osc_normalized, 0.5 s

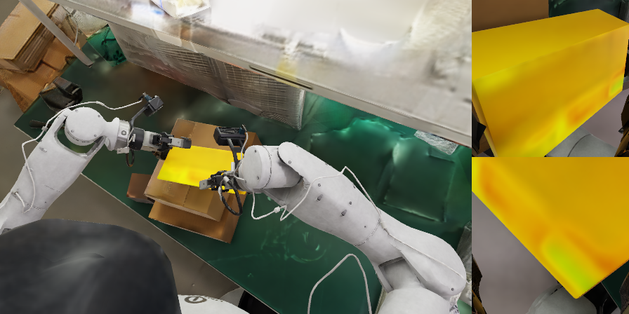R 390 52 305, 11 64 -76, 29 -75 -59, 120. L 485 181 318, 14 -68 -72, -15 -73 67, 120. Camera 157 -185 1008, 39 27 -88, 12 -96 -24

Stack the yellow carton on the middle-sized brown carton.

[0.148, 0.324, -0.008, 0.006, 0.010, -0.029, -1.00, 0.160, 0.303, -0.008, 0.003, -0.002, -0.042, -1.00]
